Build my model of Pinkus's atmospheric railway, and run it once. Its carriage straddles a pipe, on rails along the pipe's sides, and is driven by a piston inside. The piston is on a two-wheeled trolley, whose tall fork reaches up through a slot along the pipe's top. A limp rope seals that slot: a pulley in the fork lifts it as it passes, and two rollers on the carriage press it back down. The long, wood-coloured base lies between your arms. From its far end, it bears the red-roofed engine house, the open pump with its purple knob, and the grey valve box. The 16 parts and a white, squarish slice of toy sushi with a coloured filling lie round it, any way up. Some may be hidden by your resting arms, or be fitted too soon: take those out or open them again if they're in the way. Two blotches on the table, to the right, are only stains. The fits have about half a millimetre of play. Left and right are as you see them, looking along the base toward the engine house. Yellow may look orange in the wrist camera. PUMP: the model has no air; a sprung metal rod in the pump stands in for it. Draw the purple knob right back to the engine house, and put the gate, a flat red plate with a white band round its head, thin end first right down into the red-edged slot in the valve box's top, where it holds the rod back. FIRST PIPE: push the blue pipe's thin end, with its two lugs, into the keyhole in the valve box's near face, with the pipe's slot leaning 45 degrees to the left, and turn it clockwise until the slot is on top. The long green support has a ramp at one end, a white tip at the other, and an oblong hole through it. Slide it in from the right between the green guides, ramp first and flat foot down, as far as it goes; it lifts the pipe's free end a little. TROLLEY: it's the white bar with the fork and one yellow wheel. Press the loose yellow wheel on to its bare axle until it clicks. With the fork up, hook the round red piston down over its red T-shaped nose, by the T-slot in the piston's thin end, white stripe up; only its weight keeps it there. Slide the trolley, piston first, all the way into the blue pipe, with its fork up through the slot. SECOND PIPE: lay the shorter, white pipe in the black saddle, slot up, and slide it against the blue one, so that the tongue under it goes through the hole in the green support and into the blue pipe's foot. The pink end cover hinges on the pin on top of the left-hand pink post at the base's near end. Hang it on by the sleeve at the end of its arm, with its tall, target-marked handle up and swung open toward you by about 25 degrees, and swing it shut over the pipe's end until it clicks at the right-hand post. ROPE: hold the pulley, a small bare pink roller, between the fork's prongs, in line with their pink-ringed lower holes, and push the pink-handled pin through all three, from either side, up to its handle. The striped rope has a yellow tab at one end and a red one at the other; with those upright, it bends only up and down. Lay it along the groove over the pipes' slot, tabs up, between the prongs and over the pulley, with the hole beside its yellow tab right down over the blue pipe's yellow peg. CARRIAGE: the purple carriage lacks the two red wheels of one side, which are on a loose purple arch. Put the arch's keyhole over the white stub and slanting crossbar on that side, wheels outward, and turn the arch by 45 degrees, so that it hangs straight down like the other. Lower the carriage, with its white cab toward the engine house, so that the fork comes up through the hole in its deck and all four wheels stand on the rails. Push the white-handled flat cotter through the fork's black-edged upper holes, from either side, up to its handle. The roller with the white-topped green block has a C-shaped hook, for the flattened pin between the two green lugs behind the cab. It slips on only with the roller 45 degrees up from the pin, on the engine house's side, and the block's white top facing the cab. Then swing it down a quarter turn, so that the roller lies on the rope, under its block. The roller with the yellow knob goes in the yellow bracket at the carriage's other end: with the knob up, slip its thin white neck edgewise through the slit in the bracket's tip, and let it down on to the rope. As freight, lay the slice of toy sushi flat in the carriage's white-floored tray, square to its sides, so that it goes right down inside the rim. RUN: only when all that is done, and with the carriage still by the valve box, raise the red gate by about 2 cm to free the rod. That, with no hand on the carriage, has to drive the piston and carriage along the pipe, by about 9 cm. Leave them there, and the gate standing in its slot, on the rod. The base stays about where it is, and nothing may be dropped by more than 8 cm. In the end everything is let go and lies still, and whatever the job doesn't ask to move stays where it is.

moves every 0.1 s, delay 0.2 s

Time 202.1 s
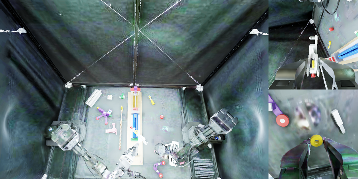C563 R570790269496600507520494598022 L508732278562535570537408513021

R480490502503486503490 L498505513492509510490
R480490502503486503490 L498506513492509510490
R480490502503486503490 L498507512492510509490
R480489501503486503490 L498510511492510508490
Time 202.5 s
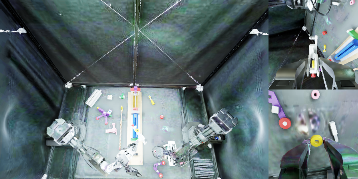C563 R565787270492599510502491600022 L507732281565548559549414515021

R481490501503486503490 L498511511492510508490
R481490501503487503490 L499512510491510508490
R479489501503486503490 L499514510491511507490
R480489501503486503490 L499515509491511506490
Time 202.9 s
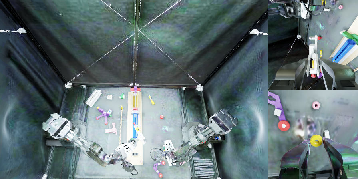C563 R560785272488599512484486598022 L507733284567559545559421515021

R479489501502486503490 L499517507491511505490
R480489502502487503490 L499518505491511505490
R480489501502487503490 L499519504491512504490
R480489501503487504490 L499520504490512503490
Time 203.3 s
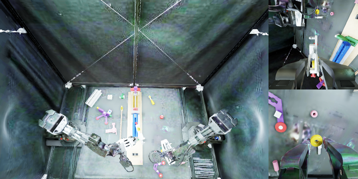C563 R555782273484598513467482593022 L506736286569566529566426513021

R479489500503486504490 L499520503490512501490
R479488500502486504490 L500520503490511500490
R480488501502487503490 L500522503490510498490
R480489501502487503490 L500523503490509497490
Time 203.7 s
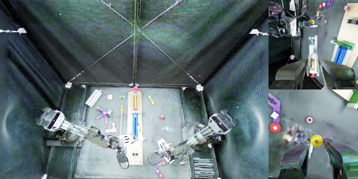C563 R550780275480597514452478585022 L506741287571570511569428508021

R480489501502487503490 L499523503489509496490
R484491499501491503490 L500518503491506497490
R485491498501492503490 L500518504493503496490
R484491498501492503490 L500520503494502494490
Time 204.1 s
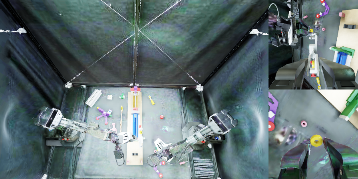C563 R545777276476596514439474575022 L506746287574567495567426505021

R483490500501491503490 L500523503494502493490
R483490500501490503490 L500522505494502492490
R486491499500493503490 L500517505495501495490
R487491498500494503490 L500518507497498495490
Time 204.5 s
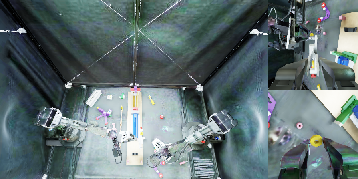C563 R542776277473595513431471566022 L506751287579560487561421505021

R486490499501493503490 L500521507499496494490
R484490499501491503490 L500524506501496493490
R483490500501491503490 L500525504501498494490
R487492499500495503490 L500522505502496496490
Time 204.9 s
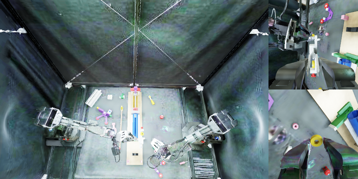C563 R539774277471595512425469559022 L506754287584552485553415506021

R489493498500496503490 L499521505500494498490
R487491498500493503490 L498524505501492498490
R483489500501490503490 L498527505505492497490
R481488500501488503490 L498530505508492497490
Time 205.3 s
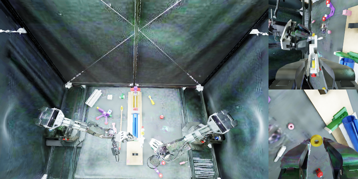C563 R537773278468594511421467551022 L506758288589545488545411502021

R484490500501492503490 L498526505506493499490
R484490499501492503490 L497520505503495501490
R483489499501490503490 L497516504501497502490
R483489500501489503490 L497514504500498502490
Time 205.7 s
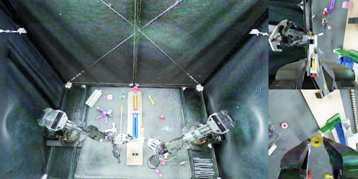C563 R533771279466593510415465540022 L507762289592540497540408498021

R483489500500491503490 L498513503500498502490
R485490499500492503490 L498513503500498503490
R485491499500493503490 L498510502
R486491499500494503490 L499506501
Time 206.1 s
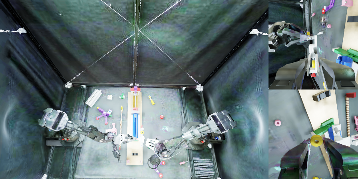C563 R529769280463593508411463527022 L506764289592540498540408498021

R487491499500494503490 L499504500
R487491499500495503490
R488492499500495502490
R490493498499496502490
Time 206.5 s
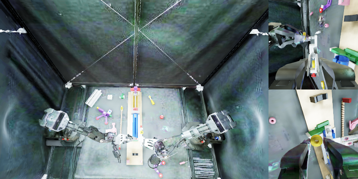C563 R527768281461592506410461518022 L506766290591542499542409499021

R490492498499497502490
R490491498499497502490
R489491498500496502490
R490492498500496502490
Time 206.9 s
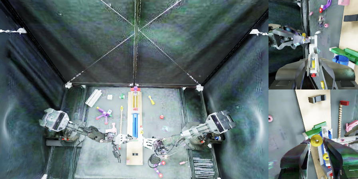C563 R525767281460592504409460512022 L506766290591542499542409499021

R490493499500496502490
R490492499499496503490
R489492499499496503490
R489491499499496503490
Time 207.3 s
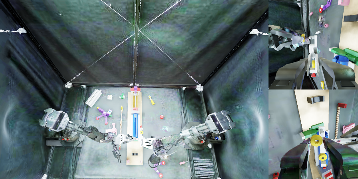C563 R523766281460591503409460506022 L506766290591542499542409499021

R489491499500496502490
R491492498
R492493497
R494494497
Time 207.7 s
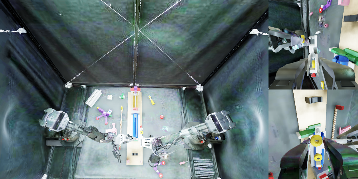C563 R522765282459591502409459500022 L506766290591542499542409499021

R495494498
R495494498
R495495498
R496496498
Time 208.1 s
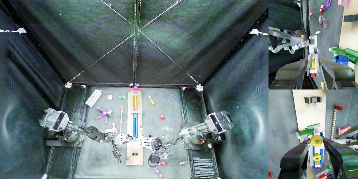C563 R521765282459591502409459500022 L506766290591542499542409499021

R497498499
R498498499
hold
hold
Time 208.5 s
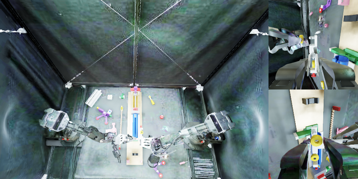C563 R520764281458591501409458500022 L506766290591542499542409499021

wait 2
R500501500
R500504500
R499505500
R499507500500501501490
R500508500
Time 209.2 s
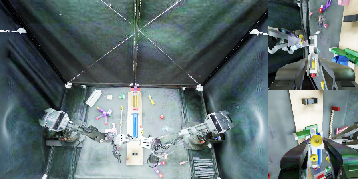C563 R520764281457590501410457501022 L506766290591542499542409499021

R502509500
R503511499501500500490
R503511499
R504509499
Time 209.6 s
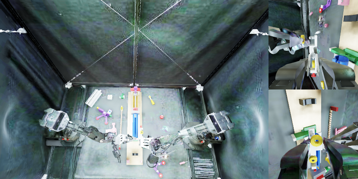C563 R518765281455589501411455502022 L506766290591542499542409499021

R504508499
R505507498
R505506498
R505506498
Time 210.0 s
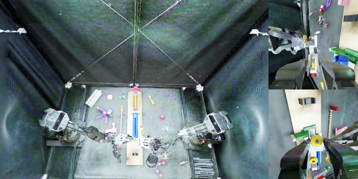C563 R518766282455589502411455502022 L506766290591542499542409499021

R505506498
R503504498
R502502499
hold
hold
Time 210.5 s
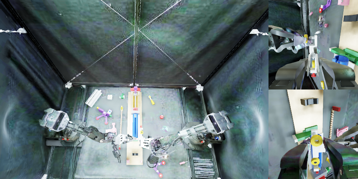C563 R519767281455590502410455501022 L506766290591542499542409499021

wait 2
R500500500499499500490
R501500500
R500502500
R499502500
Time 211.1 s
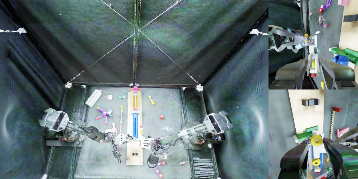C563 R519768281456590501410456501022 L506766290591542499542409499021

R498503501
R498504501
R498505501
R498505501
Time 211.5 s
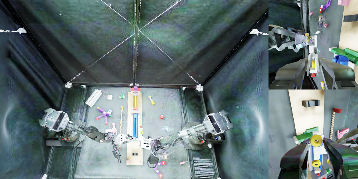C563 R519768280456590501410456501022 L506766290591542499542409499021

R498504501
R499502502
R500501502
R500502502
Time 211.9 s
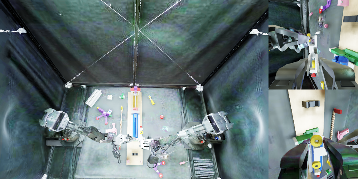C563 R519769280456590501410456500022 L506766289591542499542409498021

R499501502
R499500502
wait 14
R499502500499500500490
R498503500
R498505500
R498505500
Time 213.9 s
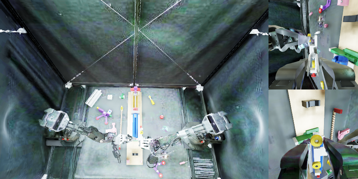C563 R518770281456590500410456501022 L506766290591542499542409499021

R498505500
R498504500500499499490
R499503500
R498502499
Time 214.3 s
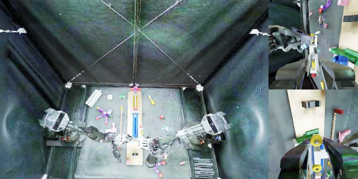C563 R518772281456590500410456501022 L506766290591542499542409499021

R497503499
R497504500
R497502499 L501498500
R498502500 L501497500
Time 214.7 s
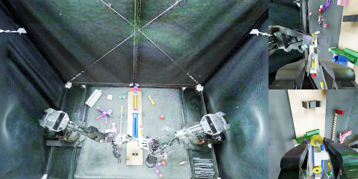C563 R517773281457590500410457500022 L506767290591542499542409499021

L501498500
L501497500
L501497500
L501497500
L501498501
L501497500
L501498500
L501498500
L501498500
L501498500
L501498500
L501498500
L501498500
L501498500
L501498500
L501498500
R499500500500500501520 L501498500
R499500500500500501520 L501498500
R499500500500500500516
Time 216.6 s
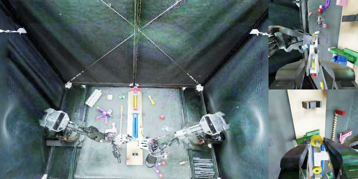C563 R517773281457590500410457500023 L506767290591542499542409498021

R500498499 L496509499500501503490
R501497499 L495510499500501503490
R500497498 L495509500500501503490
R500498498 L496509501
